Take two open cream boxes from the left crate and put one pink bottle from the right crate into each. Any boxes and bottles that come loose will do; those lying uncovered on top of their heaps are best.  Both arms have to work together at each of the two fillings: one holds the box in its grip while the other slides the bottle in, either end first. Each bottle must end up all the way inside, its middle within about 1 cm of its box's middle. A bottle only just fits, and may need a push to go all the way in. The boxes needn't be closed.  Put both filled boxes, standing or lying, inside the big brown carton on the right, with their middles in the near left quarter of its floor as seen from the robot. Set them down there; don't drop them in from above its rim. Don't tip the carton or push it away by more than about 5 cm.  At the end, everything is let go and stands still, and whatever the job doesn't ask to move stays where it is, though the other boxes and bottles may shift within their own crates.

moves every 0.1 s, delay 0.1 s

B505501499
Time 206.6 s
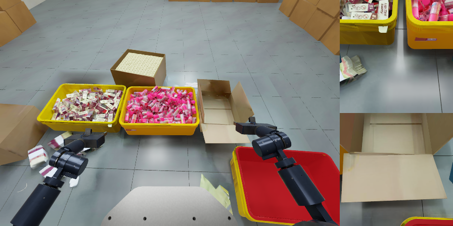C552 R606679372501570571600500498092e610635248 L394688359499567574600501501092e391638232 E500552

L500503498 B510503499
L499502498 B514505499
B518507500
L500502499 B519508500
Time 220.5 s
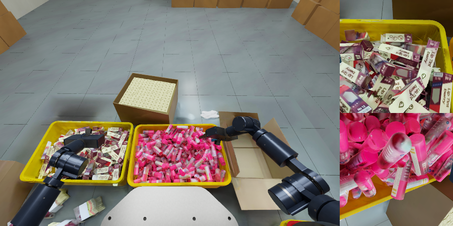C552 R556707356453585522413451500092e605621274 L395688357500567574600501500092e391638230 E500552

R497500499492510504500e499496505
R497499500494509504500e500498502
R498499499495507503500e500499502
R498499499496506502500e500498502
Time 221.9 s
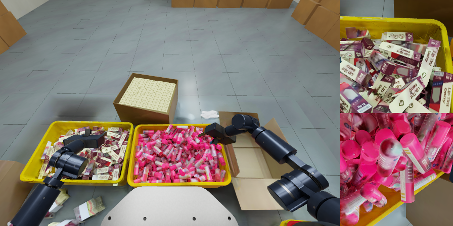C552 R554707356450585519418447521092e604619276 L391689355497571571600497508092e391638231 E500552

L463504484490472486500e504499512
L461504477488467484500e504499515
L464503471487466483500e504498516
L471501468488466484500e505498515
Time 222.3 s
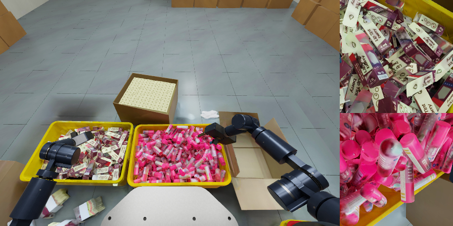C552 R554707356450585519418447521092e604619276 L375691345485584552581480555092e393637236 E500552

L480499470490470486500e504498513
L488499475492477489500e503498510
L494499484496486494500e502499505
L498499495499495498500e501500501
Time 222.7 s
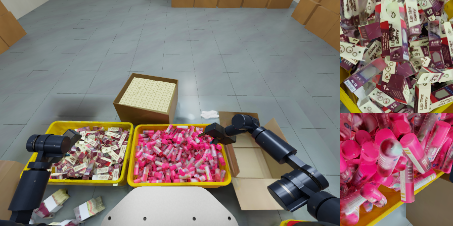C552 R554707356450585519418447521092e604619276 L369691335484592537553477582092e394636240 E500552

hold
hold
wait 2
L495504498499497499500e499499502
L483516492497488495500e495498505
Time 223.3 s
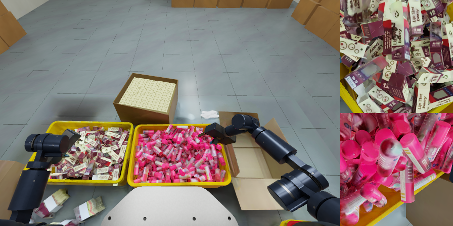C552 R554707356450585519418447521092e604619276 L368691334484592536551477583092e394636241 E500552

L470530484494477490500e490496510
L462538477493468486500e487494514
L463541472493461483500e486493516
L470540470494457480500e486492517
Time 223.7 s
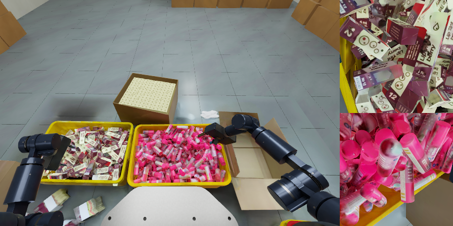C552 R554707356450585519418447521092e604619276 L355706325489597521510480597092e390635245 E500552

L481534474496457479500e487492516
L492527480497461481500e488492514
L499519487498469484500e491493511
L501510494499482490500e494496507
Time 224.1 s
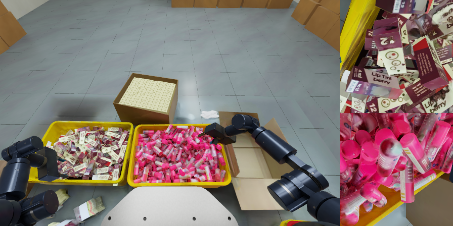C552 R554707356450585519418447521092e604619276 L348720315509599513447493584092e385632251 E500552

L500503498499494497500e498498503
hold
hold
hold
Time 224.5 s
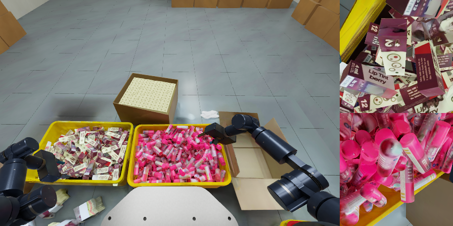C552 R554707356450585519418447521092e603619277 L349722314513598514438497578092e384631253 E500552

hold
R498505502496501499460 L502503500501500500460
R495510503493501497460 L504508501502500500460
R492509505492500497475 L504509502502500501477
R492509506492500497492 L504508501502499501494
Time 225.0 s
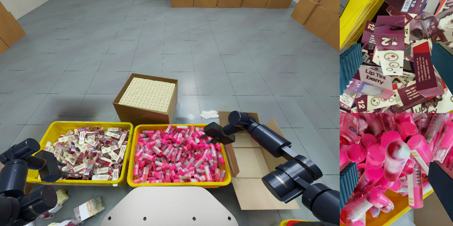C552 R554711357454588512416452526053e597612285 L349724315512598516437495578054e385633252 E500552

R488507504492500497500e480487526 L504508501
R491509504494500497500 L504511501501500500500
R497507505495499499500 L502507501
R498508504495498499500e505516510 L502507500501500501500
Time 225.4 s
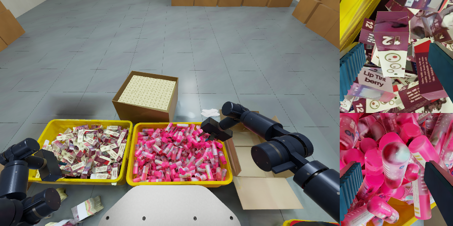C552 R546708360457590505415458531050e584603296 L347721318512598518438493578052e383636253 E500552

R497509504494499498500 L503508501
R496510504494499498500 L504509500
R497508504495499498500 L502507500501500500500
R498507504497499499500e494531498 L501507500
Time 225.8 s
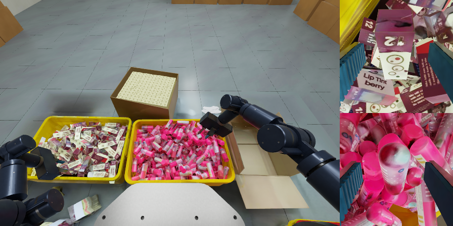C552 R550699361459591500414462534050e590597299 L353712318511597519437492578052e391633252 E500552

R497508502e493530497 L501509500
R498509500 L500509501
R498508500 L500508501
R498505501 L500505501
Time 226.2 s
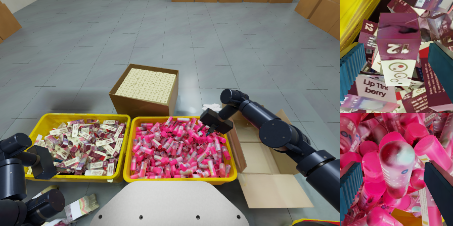C552 R544692362460592498414463534050e583596300 L348705319511597520437492577052e386632253 E500552

R498504501e497509500 L500504501e500509501
R498506500 L500506500
R499504501 L500504500
R499504501 L500504500
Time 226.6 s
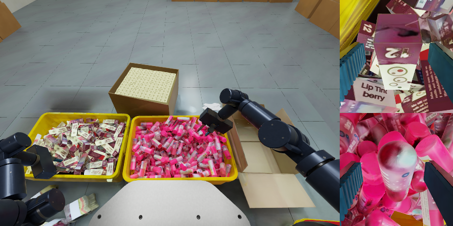C552 R549691361460592498414463534050e588595298 L353704316511597519437492577052e391631251 E500552

R498505500 L500505500
R499503500 L500503501
R499503500 L500503501
R499503500 L500503500
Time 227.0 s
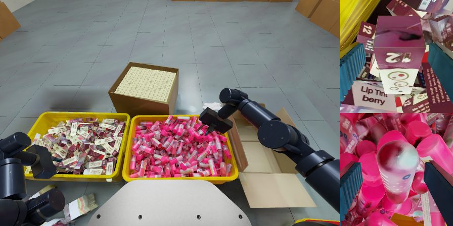C552 R548691361460592498414463534050e587595298 L353703317511597520437492577052e391631252 E500552

R499503500 L500503500
R499503500 L499503500
R499502501e497510500 L499503500e500510501
R499504500 L500504501
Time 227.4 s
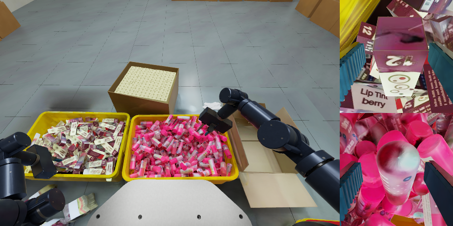C552 R550690360460592498414463534050e589595296 L355703315511597519437492577052e394631250 E500552

R499503500 L500503500
R499503500 L500503500
R499503500 L500503500
R499502501 L500502500
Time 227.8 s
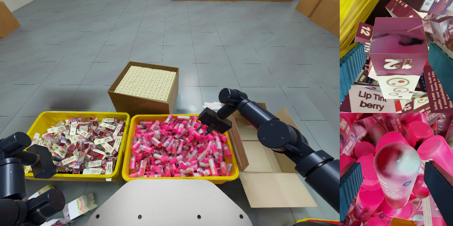C552 R550691360460592498414463534049e589596296 L355704316511597520437492577052e394631250 E500552

Re498508500 Le501511501
R500503500 L500503500
hold
hold
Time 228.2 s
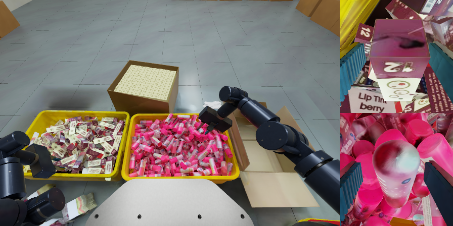C552 R554692365460592498414463534049e593598301 L359705320511597520437492577052e398634255 E500552

hold
hold
R500501499500500500495 L500500500500500500495
R500500500500500500495 L500500500500500500495
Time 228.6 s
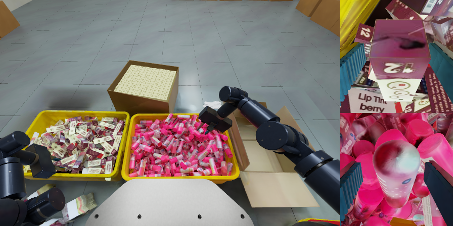C552 R554692365460592498414463534048e593598301 L359705320511597520437492577050e398634255 E500552

R500501500499500500490 L500501500500500500490
R500501500500500500490 L500501500500500500495
R500500501500500500490 L500500500500500500490
R500501500500500500490 L500500500500500500495
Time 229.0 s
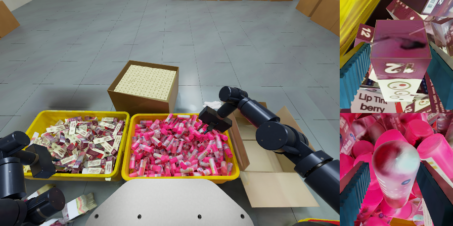C552 R554692365460592498414463534035e593598301 L359705320511597519437492577039e398634255 E500552

R500500500500500500490 L500501500500500500490
R500500500500500500490 L500501500500500500490
R500501500500500500490 L500500501500500500490
R500501500500500500495 L500500500500500500495
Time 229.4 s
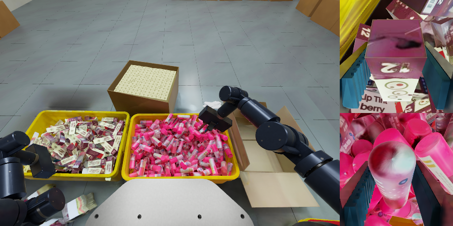C552 R553691365460592498414463534028e592599300 L359705320511597520437492577035e398634255 E500552

R500501500500500500495 L500501500500500500495
R500495497501500501495 L498496498500500500495
R500490495504500501505 L496490496500500500505
R499491491504500501500 L494489496
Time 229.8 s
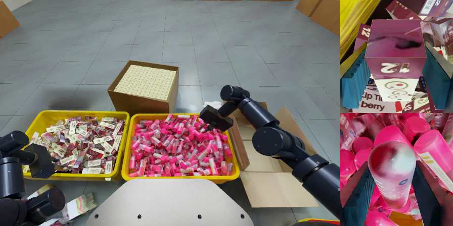C552 R554689364459591501414461533028e589603296 L358703319511597519437492577035e397634255 E500552

R497490491503500502500 L494489496
R498490492504500502500 L495489495
R499490492504500502500 L495489495
R500490492504500502500e498515484 L494489496
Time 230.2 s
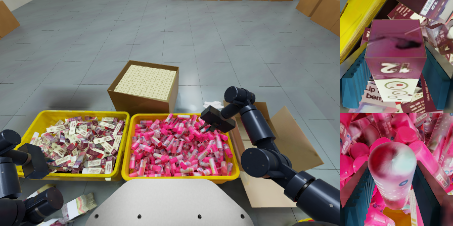C552 R554683361457590507415457531028e583612287 L356698317511598519437492577035e396634255 E500552

R500490494504500502500e501514485 L495489496
R499496495 L497494498
hold
hold
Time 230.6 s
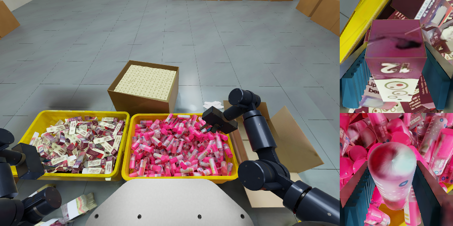C552 R554681359455589510416454529028e582616283 L355695316511598519437492577035e395633255 E500552

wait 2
R501499501501499499500e501500501
R502495505503495498500e501499502
R504489509507491496500e502497504
R506483512510487494500e503498503
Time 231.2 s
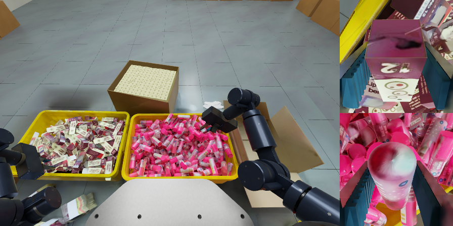C552 R554679360457590511413455522028e583616283 L354695316511597519437492577035e395633255 E500552

R506478514512483493500e504496505
R505473516515480491500e505495506
R504469517517476489500e505495506
R503467515517473488500e505493508
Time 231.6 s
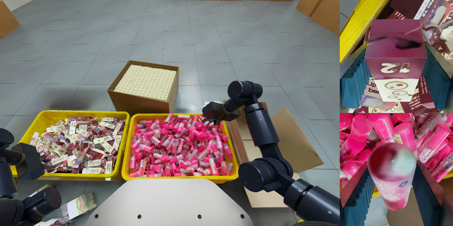C552 R556668367464592518407466488028e584614286 L354695316511597519437492577035e395633255 E500552

R500464514517472486500e505492508
R497464512517470484500e505491509
R494465509517468483500e505491508
R492466506516468482500e505491508
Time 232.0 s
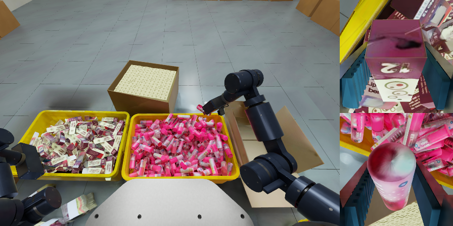C552 R554651373475592530424500436028e587610289 L354695316511597519437492577035e395633255 E500552

R490469502514467481500e504491508
R489472500513467481500e503491507
R488475497512469482500e502492506
R488480495510471482500e502493505
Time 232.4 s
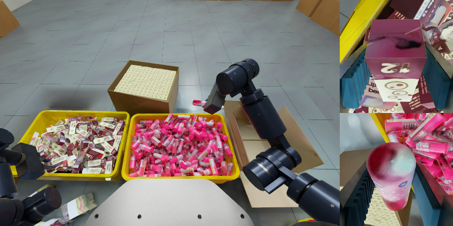C552 R549638372485591539469533411028e588606292 L354695316511597519437492577035e395633255 E500552

R488485494508473482500e502492505
R489488493507476483500e502494504
R491491493506480486500e501496503
R493494494504484489500e501497502
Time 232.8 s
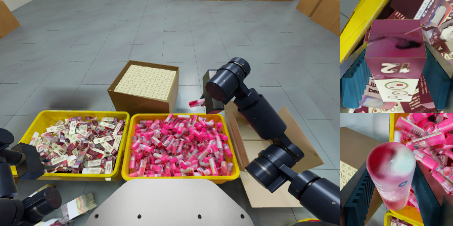C552 R544632369492589544514545412028e589603294 L354695316511597519437492577035e395633255 E500552

R495497495503489491500e501497502
R497498497502494495500e501499501
Re500500500
hold
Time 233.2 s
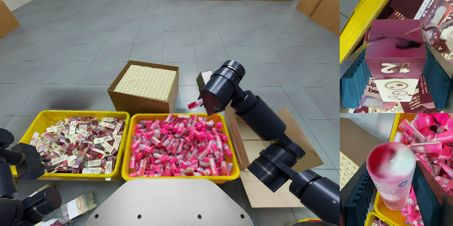C552 R543631368494589546527546415028e589602295 L354695316511597519437492577035e395634255 E500552

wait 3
L500495506503500500500e499502496
L500480519511501501500e494503487
L503463531519502502500e490505478
L513453534522505500500e488505474
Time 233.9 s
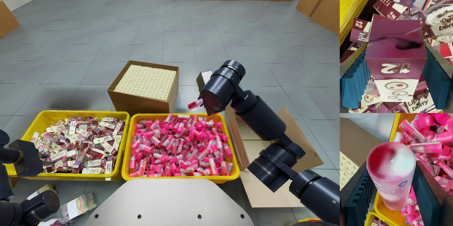C552 R543631368494589546527546415028e589602295 L355685324510593535438478576035e393634251 E500552

L521454527519506499500e488503476
L518470515512505499500e492502484
L507490505504503499500e497501494
hold
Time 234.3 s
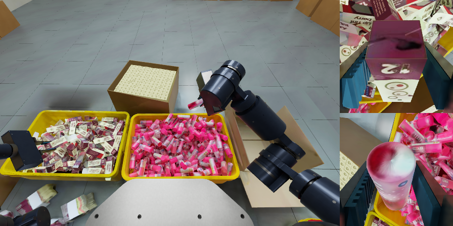C552 R543631368494589546527546415028e589602295 L361672332515585551443465574035e389635244 E500552

hold
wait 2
L507502505501501499500e503501501
L527506520503505496500e507502505
L554510537506510492500e512502510
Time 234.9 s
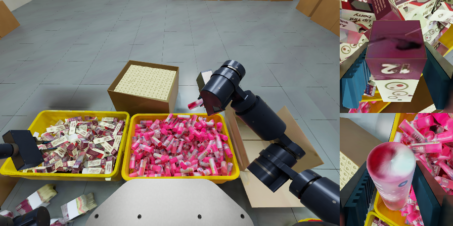C552 R543631368494589546527546415028e589602295 L364672334517584552444465575035e390635244 E500552

L580511550509514489500e517502515
L604508557511516486500e521501519
L623500557512517483500e524500523
L638492552512517482500e527497526
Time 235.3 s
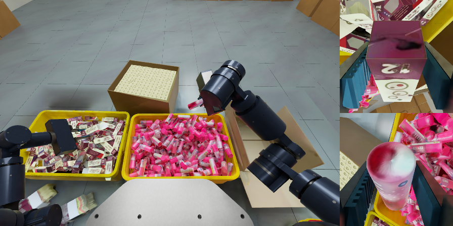C552 R543631368494589546527546415028e589602295 L410676359547568556456463582035e399635252 E500552

L646483542512517482500e530495527
L643476530511515484500e531493526
L638471518509513485500e531491525
L624469506508512487500e529490522
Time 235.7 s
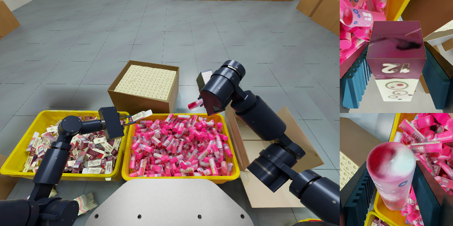C552 R543631368494589546527546415028e589602295 L472667372574543551465459584035e411633263 E500552

L606471499507510489500e526490519
L585475494506507492500e522490515
L561482493504505495500e516493510
L534490496502503497500e510495507
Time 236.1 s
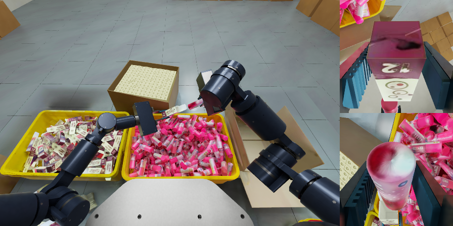C552 R543631368494589546527546415028e589602295 L510656371584529545470456585035e420629270 E500552

L512496499e504499502
L502499500
hold
hold
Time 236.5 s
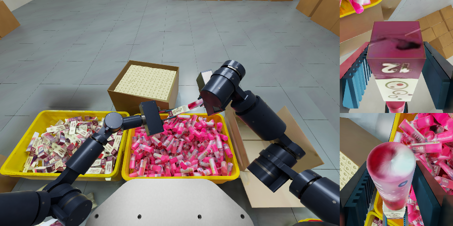C552 R543631368494589546527546415028e589602295 L513655370585528544470456585035e422628271 E500552

hold
R497504501e499502499
R491509504501499501500e497504497
R490510504e497505496
R495506501e499503498
hold
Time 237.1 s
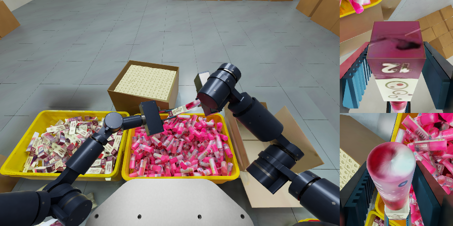C552 R540633369493588547528547416028e588602294 L513655370585528544470456585035e422628271 E500552

hold
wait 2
R496504500e498502498
R487510499501500500500e493503496
R485511498e492503495
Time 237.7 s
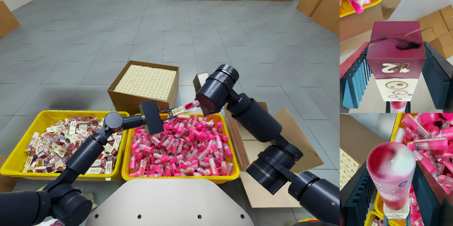C552 R539635369493588547527547416028e587603294 L513655370585528544470456585035e422628271 E500552

R493506499e496502498
R499502500
hold
hold
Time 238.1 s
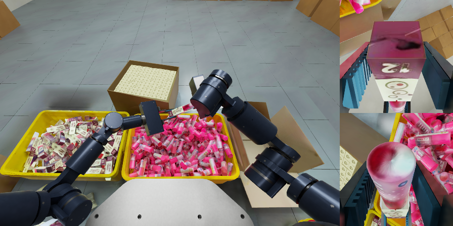C552 R536637369493588548528548417028e585603292 L513655370585528544470456585035e422628271 E500552

hold
R493505500e496500499
R481515501e488500496
R480516501e487500495
R490508500e494500498
R498502500
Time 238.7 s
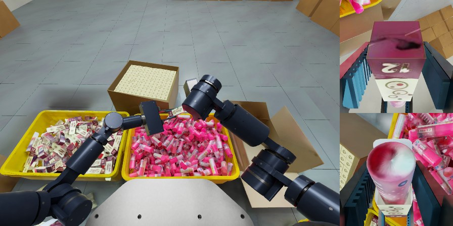C552 R530641369493588548528548417028e582603291 L513655370585528544470456585035e422628271 E500552

hold
hold
hold
R500500500500500500529
R500501500500500500529
